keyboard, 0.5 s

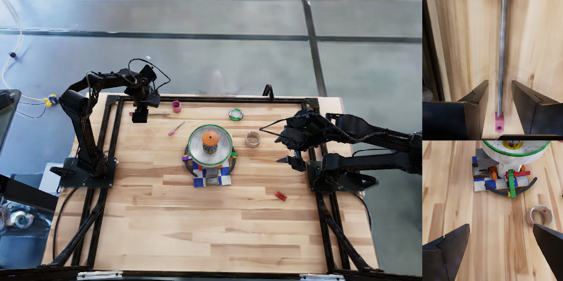R 245 823 344, -59 81 1, 3 1 100, 71. L -298 1001 610, -2 100 0, 1 0 -100, 26. Camera 1024, 1 91 42, 100 -1 0

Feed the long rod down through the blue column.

L> f7 x1
